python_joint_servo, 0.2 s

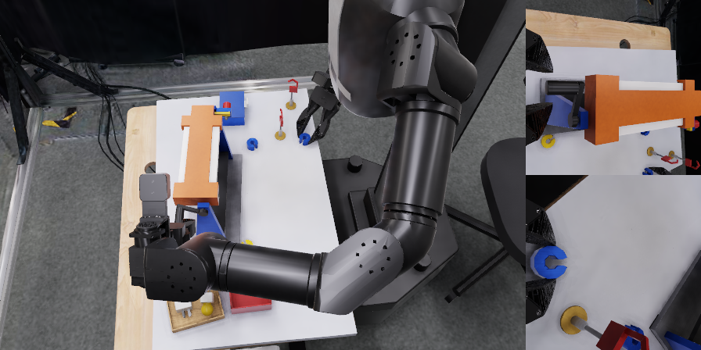R joints 52 -23 12 -104 12 -1 15, 97 -137 14, 48 46 -74, 69 -72 0, 34. L joints -46 62 -51 -86 20 5 -76, 449 254 288, -6 -64 -77, -99 10 0, 31. Camera 312 724 1192, -5 -53 -85, -99 10 0
right.servo_j([0.910, -0.395, 0.210, -1.814, 0.216, -0.015, 0.257])
right.gripper.move(0.034)
left.servo_j([-0.803, 1.091, -0.893, -1.506, 0.356, 0.096, -1.331])
left.gripper.move(0.031)

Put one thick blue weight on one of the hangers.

right.servo_j([0.937, -0.402, 0.201, -1.863, 0.214, 0.009, 0.260])
right.gripper.move(0.022)
left.gripper.move(0.032)
